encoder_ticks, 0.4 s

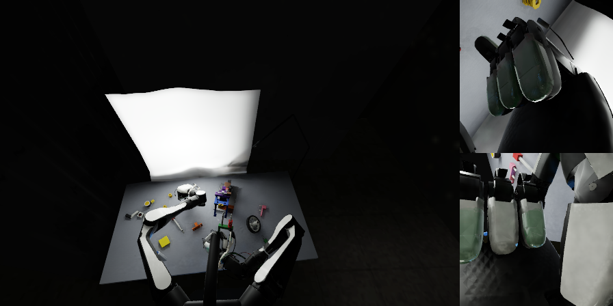R joints -54 -83 16 45 64 142, 245 3 151, 54 -7 -84, -16 -99 -2, 9, tips 44 87 62, 47 56 69, 19 76 -1, 32 72 -13, 47 73 -29. L joints 24 -90 88 64 84 -26, 488 218 38, -1 0 -100, 69 72 -1, 35, tips 14 -101 67, 19 -43 73, 9 -76 -4, 27 -74 -14, 44 -77 -30. Camera -43 -41 1200, 63 -2 -78, -2 -100 1
1434,1100,2227,2558,2774,3658,9,44,87,62,47,56,69,19,76,-1,32,72,-13,47,73,-29,2317,1028,3051,2772,2998,1748,35,14,-101,67,19,-43,73,9,-76,-4,27,-74,-14,44,-77,-30

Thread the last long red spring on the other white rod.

1434,1100,2227,2558,2774,3658,0,44,87,62,47,56,70,19,76,-1,32,72,-13,47,73,-29,2338,1005,3084,2773,2979,1732,41,14,-101,67,19,-44,73,9,-76,-4,27,-74,-14,44,-77,-30
